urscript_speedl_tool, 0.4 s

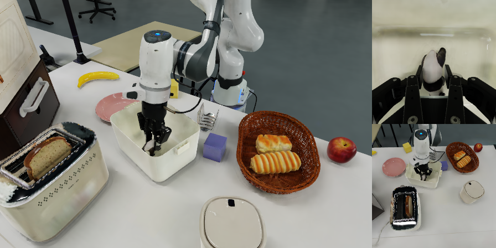R -107 579 585, -10 99 -12, -70 1 71, 39. Camera 626, 0 65 76, 100 0 0

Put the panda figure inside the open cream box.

speedl(in_tool([-0.005, 0.000, 0.018, 0.01, -0.01, -0.01]), a=5)
rq_move(255)
